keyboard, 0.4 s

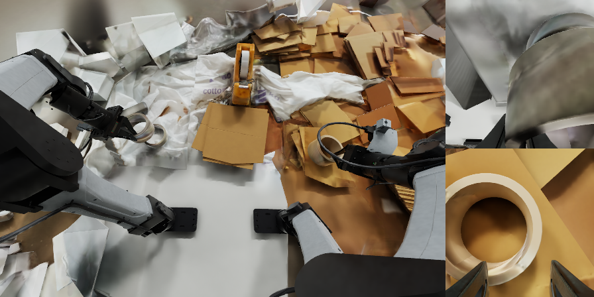R 354 445 121, 5 91 41, 95 9 -30, 46. L -292 463 199, 40 90 -14, 18 7 98, 13. Camera 561, -1 95 32, 100 1 0

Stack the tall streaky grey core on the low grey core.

R> d11 f3 w1 e1 x1 L> d3 f7 w2 i1 e1 l1 x13
